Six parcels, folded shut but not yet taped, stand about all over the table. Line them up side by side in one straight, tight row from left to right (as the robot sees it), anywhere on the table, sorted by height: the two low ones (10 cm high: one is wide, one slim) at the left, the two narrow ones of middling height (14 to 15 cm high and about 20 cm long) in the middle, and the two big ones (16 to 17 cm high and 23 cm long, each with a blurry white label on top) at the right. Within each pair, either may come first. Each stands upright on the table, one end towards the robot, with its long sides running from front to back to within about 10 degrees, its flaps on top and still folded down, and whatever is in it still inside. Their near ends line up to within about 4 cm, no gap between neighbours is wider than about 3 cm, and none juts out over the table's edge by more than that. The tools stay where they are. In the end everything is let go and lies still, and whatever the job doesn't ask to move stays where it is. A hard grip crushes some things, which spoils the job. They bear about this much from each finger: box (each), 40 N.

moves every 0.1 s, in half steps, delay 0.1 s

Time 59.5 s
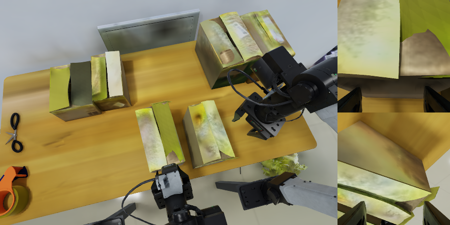C570 R548630286481598495573511432054 L495654258477561576595496532062

R513484514533462466500 L476514572498512516500
R512486516533462466500 L475530566495512517500
R512486518533460466500 L476542562493512519500
R514484518534460468500 L477548560493512517500
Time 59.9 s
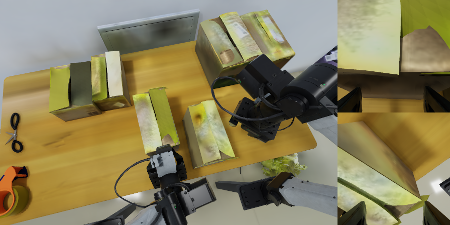C570 R547629284495600503587506451054 L491656271478559578595495531062

R514486518534460468500 L481556559491514516500
R515486519534460468500 L482564557489514518500
R518488518534460468500 L481560559486512519500
R520490516534460468500 L483552562487512517500
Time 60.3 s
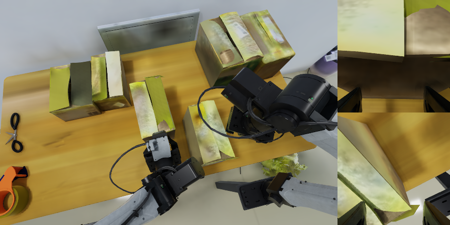C570 R546629284506599514596499473054 L487661282478557579595495530062

R521494514531464469500 L483538568488512513500
R520492516530468473500 L486530571489512511500
R517492519529472477500 L490524574489512509500
R515492519527474478500 L498516581490512506500
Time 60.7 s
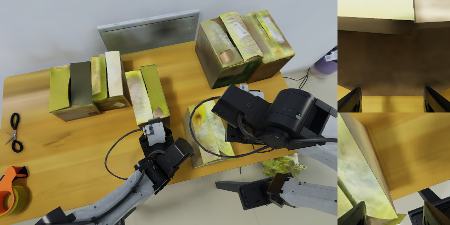C570 R546630283514596525599487492054 L482665294476558578596500530062

R514492518526478482500 L503510586493512502500
R514492518523480484500 L505508587496510501500
R514490516522488489500 L510510561496510501500
R514488516519490491500 L511510555496510501500
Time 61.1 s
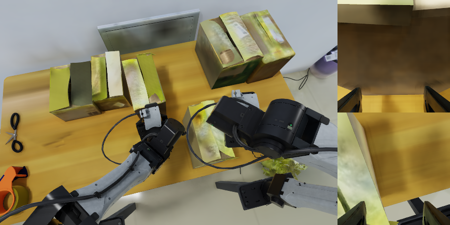C570 R547631283518593532598480503054 L478666306475560576596502529062

R512488516519492493500 L511508555496510501500
R510488515518492495500 L510506561498510499500
R510488515516496494500 L512506547499510498500
R510486515516496496500 L514506539499510498500
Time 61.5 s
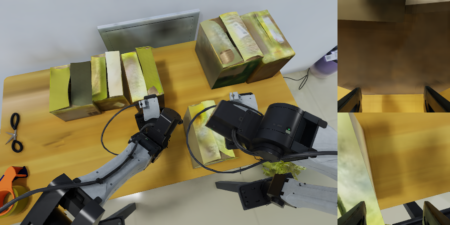C570 R547631283519592535597478506054 L477666313475560576596503528062

R510486515516498496500 L514506537499508498500
R509486513514498496500 L514508539499508498500
R507488512511498497500 L514508537499506498500
R506492510509500498500 L513506535499506498500
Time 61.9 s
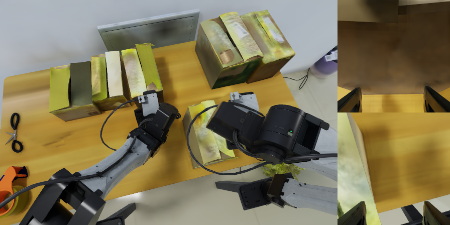C570 R548630284520590538597476507054 L476666316476560576596503528062

R503496505 L514506533499506498500
L512508532499506498500
L513508529499508498500
L512510524498506499500
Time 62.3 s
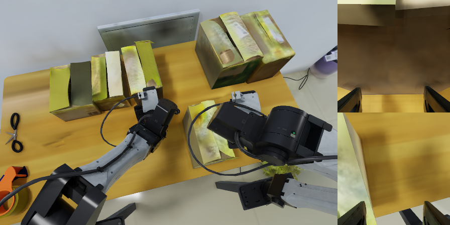C570 R548630285520589541597475506054 L476666319476560576596503528062

L515508519499506498500
L515508519499506498500
L516508517499506498500
L516508517499506498500
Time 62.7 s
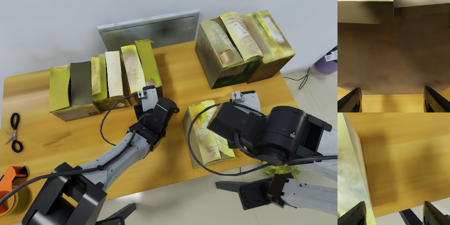C570 R548630285520589541597475507054 L476666321477561576596503527062

L513508512
L509504507
L505502504
hold
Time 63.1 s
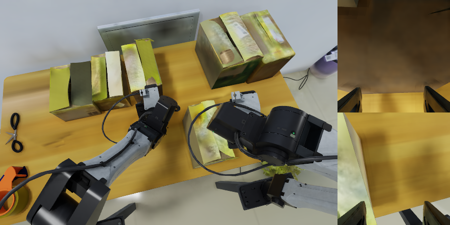C570 R548630285520589541597475507054 L477668322478561576597503525062

hold
hold
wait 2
R489490478511494505500 L504492485
R479480457521490512500 L507486469
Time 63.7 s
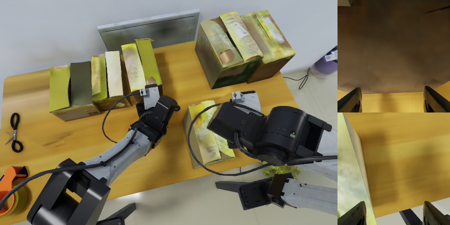C570 R548630284520589542597475507054 L478668322479561576597502525062

R477478450529490516500 L492462460496494493500
R483482458532496517500 L481436451489490487500
R490490470530500513500 L479416457494488477500
R489492472531500515500 L478402469498484470529
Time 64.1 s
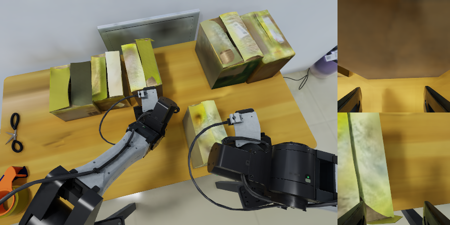C570 R543628274508585553597482515054 L475665316477567570596506526062

R487492471533500516500 L474400474495482465529
R489492474532500517500 L473406478495482467513
R487492473532500517500 L469404483496480463500
R485492473534498520500 L467406484494478463500
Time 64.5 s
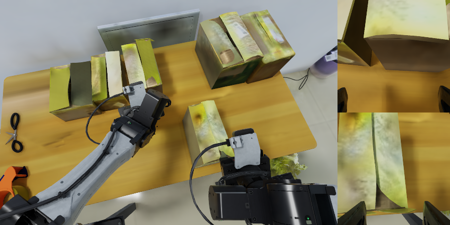C570 R539629267498577564597487519054 L470653312479575563594498534090

R488492478532498519500 L470420487495480465500
R486496482532498519500 L469428498495480465500
R486498482532498519500 L469440498494482469500
R484498483531498517500 L468446501494482471500
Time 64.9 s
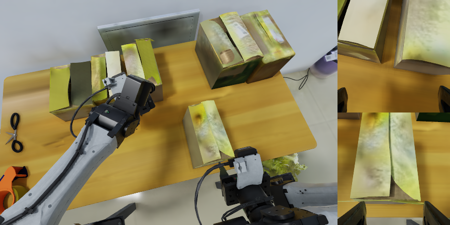C570 R537630260487567573597493524054 L463644311483582555589488544090

R488496492523500513500 L484460498498488479500
R490500499521500512500 L488470499497490481500
R493504502520500510500 L487480496494490484500
R494508500521500508500 L484482500496490486500
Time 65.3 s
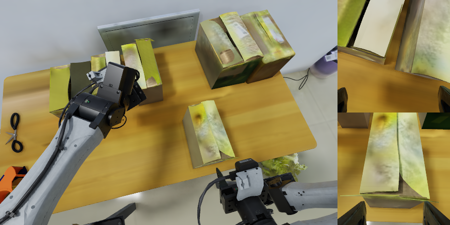C570 R536631257482559578597497525054 L459638312488585551585482550090

R492506500519500507500 L485488502495490488500
R492504500517498507500 L488498499493492490500
R492504500515498506500 L488498499493492490500
R490504499515498506500 L488498499494492490500
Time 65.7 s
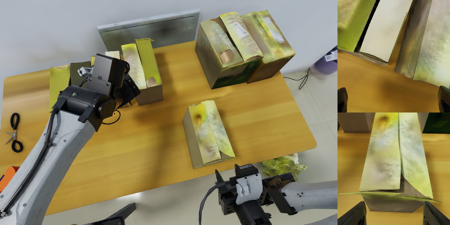C570 R535633256480554582597498525054 L456636313490586549582479554090

R490504499513498506500 L490496499494492490500
R491500502512498503500 L495498496496494493500
R493498502510498503500 L499500496497496495500
R493496502508498500500 L502502492497496497500
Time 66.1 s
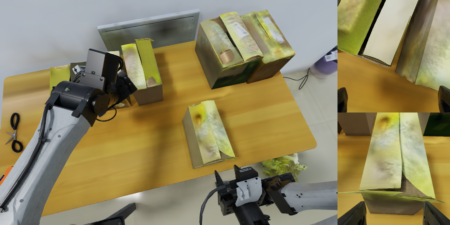C570 R535635256479550584597498526054 L454635314492587548580477556090

R493496502506498500500 L502502492
R493496502506498500500 L500502492
R493496502506498500500 L500502492
R495496503 L502500494
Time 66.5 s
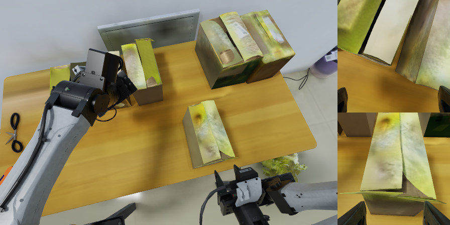C570 R535635256478549584597498526054 L454635314492588547579477557090

R497496503
hold
hold
hold
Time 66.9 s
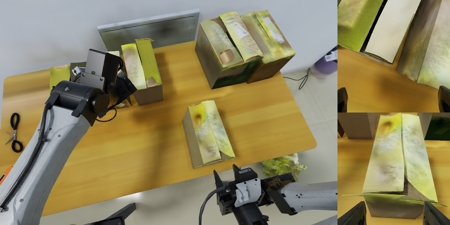C570 R534634256477547585596498527054 L454635313492588546578477558090

hold
R499514481495498496500 L474498505499492489500
R496528462491494493500 L447496512497484481500
R497552460490496491500 L427496515495478472500
R500568469490500493500 L427498515496476470500
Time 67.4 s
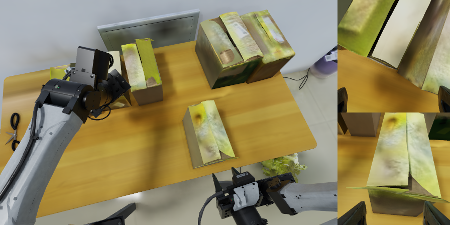C570 R533636253475548584595497530054 L448634314494589545573473563090

R507578490493504494500 L434506515495478467500
R511580499498506493500 L438508514495480467500
R514566525505510497500 L438506514495480465500
R516552546512514501500 L440504514495480465500
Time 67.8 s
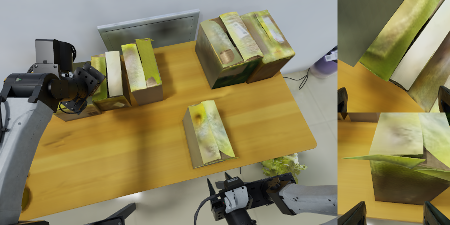C570 R532648251476549583595496530054 L434634317500590543558465574090

R508526558509514505500 L440504514496480463500
R498506558506510508500 L439506516498480464500
R491494560505502504500 L437506516498480464500
R490488564505498497500 L440504514498480464500
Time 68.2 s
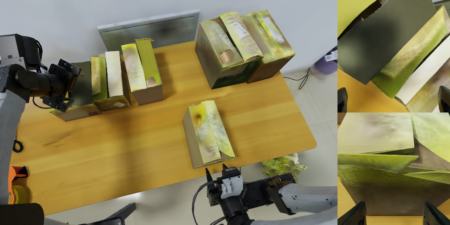C570 R532655260480547586598502521054 L420634319510590542540458582090

R490486574508494488500 L440504514500480465500
R492488581509492482500 L439504516500478463500
R495494584509490476500 L437506516500478463500
R498502582509488469500 L435506515500478463500
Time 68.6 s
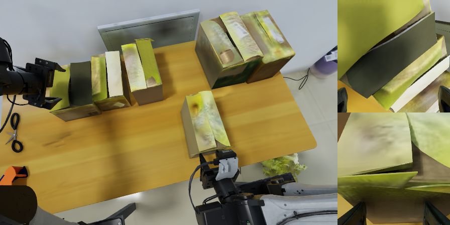C570 R528654272478545586597513518054 L407634321519588543520454586090

R497524576507488467500 L436508513502478463500
R496544567503486468500 L437508516502478463500
R495558563499486466500 L446508514502480465500
R491568560495484467500 L453510514502482469500
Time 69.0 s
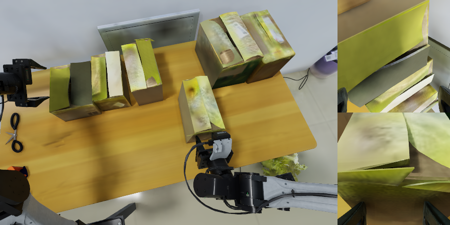C570 R526655286480541589598510518054 L394635322527585546499452588090

R488566559493484473500 L463510512503484474500
R486564558492484477500 L468510510503486476500
R481548561493486481500 L474512509502488478500
R477534566492486483500 L475514508500490479500
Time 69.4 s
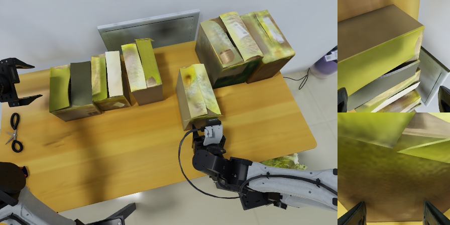C570 R525664299483542589598503518054 L385635324532580551483452586090

R471516573493486490500 L482514505499492481500
R457500579495486496500 L484514506502494484500
R450494582496486499500 L490512506501496488500
R450494582496486501500 L493510504501496490500
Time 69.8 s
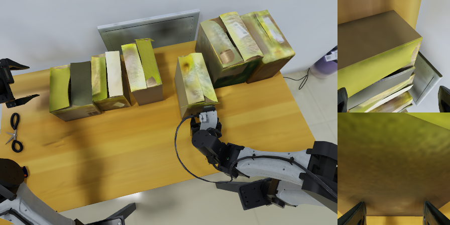C570 R524667310485545588598498518054 L382637324534578552477453585090

R458492555498486501500 L496510505500498492500
R459490551499486504500 L499510504500500492500
R461490549499488504500 L499510502500500494500
R461488556498490506500 L499510502
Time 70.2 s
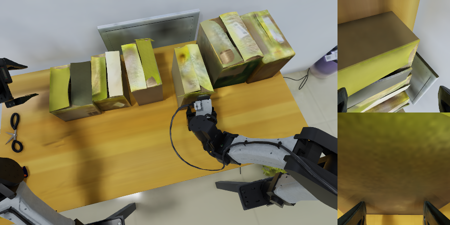C570 R521668320484546587598496519054 L381637325535577553475453585090

R465488542498490506500 L500510500
R467490536498490506500 L502510501
R468490533499490504500 L502510501
R470490533499490504500 L502508501
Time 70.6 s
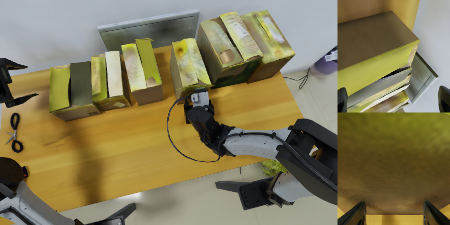C570 R519668325484547587598497520054 L381637325536577553474453585090

R473490530499490504500 L500508500
R473490528500492506500 L500506500
R473490528500492506500
R473490528498492506500
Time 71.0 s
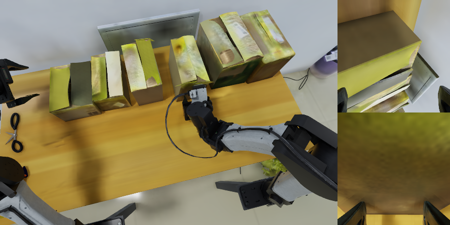C570 R518668328483547587598496521054 L381638325537577553474454585090

R474488526500492506500
R478488521500492506500
R479490515499492504500
R479488515501492504500
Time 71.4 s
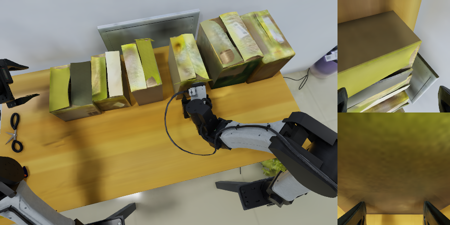C570 R517668330483547587598497521054 L381638325537577553474454585090

R480488513501492504500
R480488513500494506500
R481490509500494506500
R486492506
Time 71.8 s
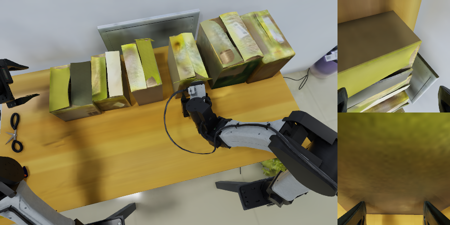C570 R516668331481547586597498522054 L381638325537577553474454585090

R491496502
R496498501
hold
hold
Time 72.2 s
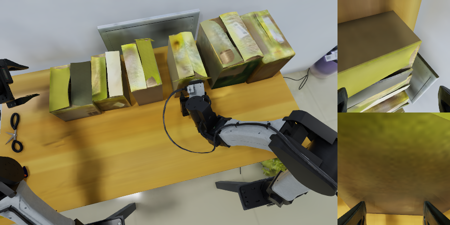C570 R515667332479546586597499524054 L381638325537577553474454585090

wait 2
R504494485 L483516495497500503500
R509488469 L465532490494498507500
R511460468497502497500 L462550494492498508500
R516430467495502495500 L468558497491502510500
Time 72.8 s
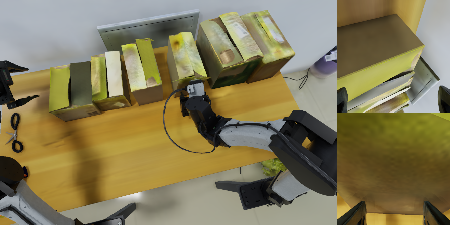C570 R515667331479548585597498524054 L379640324537578551472457586090

R508416477501502498500 L479550500493504510500
R503396488505504504500 L487552503491506510500
R506396487502504501500 L491556502489508509500
R508404486 L494558500490508507500
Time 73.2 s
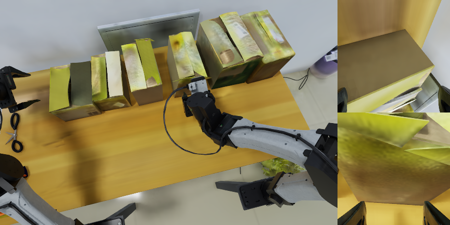C570 R517658327482554582596494526054 L376648324536580548472460588090

R508394492503504503500 L499556504491510510500
R513398491500504500500 L505550504492512508500
R512402493500504500500 L510550503492514508500
R518404516501504502500 L523554508490516506500
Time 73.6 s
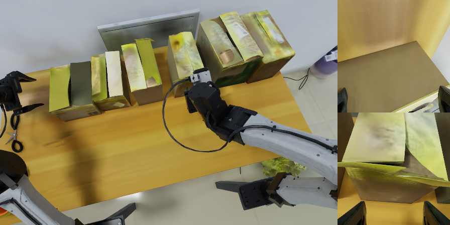C570 R519645326484557581596491526054 L376656323536583543475465590090

R527412537500504500500 L534546512491516504500
R528424541498504499500 L537536515493514504500
R535438547497502497500 L545520517496512505500
R538458548493500494500 L550510514498508506500
